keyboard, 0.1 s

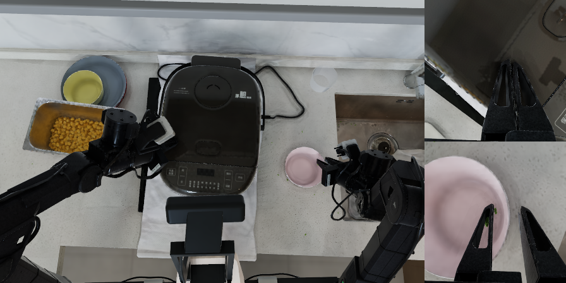R 321 941 194, -33 74 59, 94 20 27, 24. L -95 772 206, 61 69 39, 52 2 -85, 0. Camera 993, 0 97 26, 100 0 0

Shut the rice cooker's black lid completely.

R> r6 s2 k1 z7 L> a2 r11 s1 k1 j1
